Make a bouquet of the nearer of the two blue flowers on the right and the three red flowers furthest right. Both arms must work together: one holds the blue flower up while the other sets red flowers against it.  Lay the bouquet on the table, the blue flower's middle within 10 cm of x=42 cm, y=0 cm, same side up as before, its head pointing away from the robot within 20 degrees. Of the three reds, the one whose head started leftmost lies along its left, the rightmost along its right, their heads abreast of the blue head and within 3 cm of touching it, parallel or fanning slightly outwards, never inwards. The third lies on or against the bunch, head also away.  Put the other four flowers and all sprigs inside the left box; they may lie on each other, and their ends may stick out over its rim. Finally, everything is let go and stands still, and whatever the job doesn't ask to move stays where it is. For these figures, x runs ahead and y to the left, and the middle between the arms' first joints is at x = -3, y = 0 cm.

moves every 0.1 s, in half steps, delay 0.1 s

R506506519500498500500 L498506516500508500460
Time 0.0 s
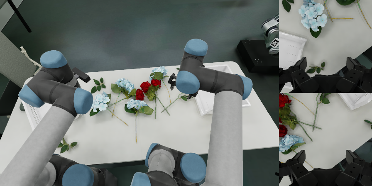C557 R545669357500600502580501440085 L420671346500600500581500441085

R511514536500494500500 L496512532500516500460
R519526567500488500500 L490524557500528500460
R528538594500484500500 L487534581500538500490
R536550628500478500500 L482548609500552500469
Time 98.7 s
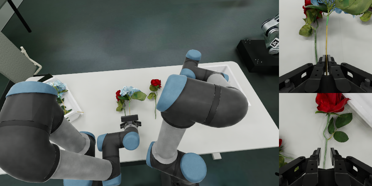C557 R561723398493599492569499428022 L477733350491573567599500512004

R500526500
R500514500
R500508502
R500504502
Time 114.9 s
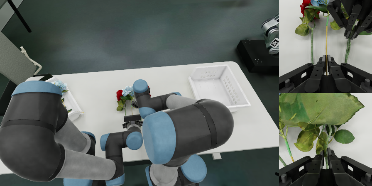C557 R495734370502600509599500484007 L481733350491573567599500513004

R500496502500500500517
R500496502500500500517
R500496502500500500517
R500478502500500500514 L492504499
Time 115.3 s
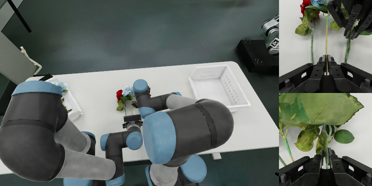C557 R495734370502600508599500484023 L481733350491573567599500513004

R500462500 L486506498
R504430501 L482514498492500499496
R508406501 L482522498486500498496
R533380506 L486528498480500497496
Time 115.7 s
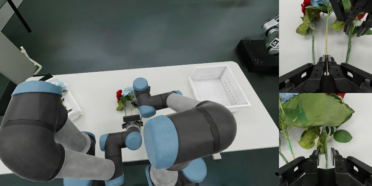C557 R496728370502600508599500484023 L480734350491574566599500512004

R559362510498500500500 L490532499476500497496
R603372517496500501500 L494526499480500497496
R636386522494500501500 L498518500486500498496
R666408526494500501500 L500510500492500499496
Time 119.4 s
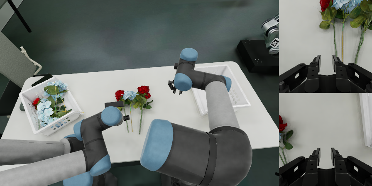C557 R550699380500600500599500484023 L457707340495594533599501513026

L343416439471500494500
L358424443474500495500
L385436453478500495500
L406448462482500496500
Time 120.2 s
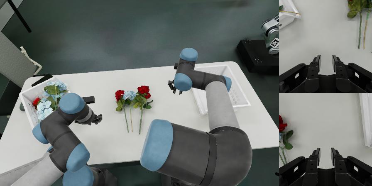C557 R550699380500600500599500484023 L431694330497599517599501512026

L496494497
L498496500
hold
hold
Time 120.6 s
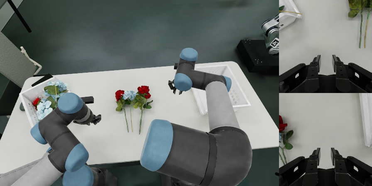C557 R550699380500600500599500484023 L430693329497599517599501512026

hold
hold
hold
hold
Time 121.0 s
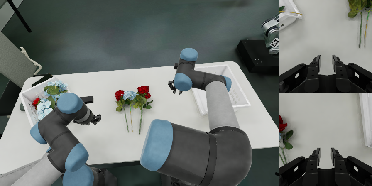C557 R550699380500600500599500484023 L430693329498599517599500512026

hold
hold
hold
hold
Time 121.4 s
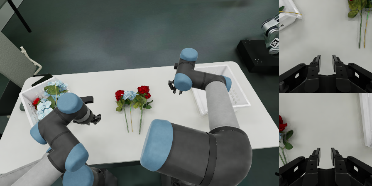C557 R550699380500600500599500484023 L430693330498598517599500512026

hold
hold
hold
hold
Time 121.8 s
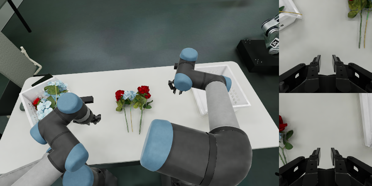C557 R550699380500600500599500484023 L430693330498598517599500512026

hold
hold
hold
hold
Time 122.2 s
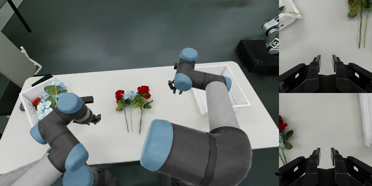C557 R550699380500600500599500484023 L430693330498598517599500512026

done
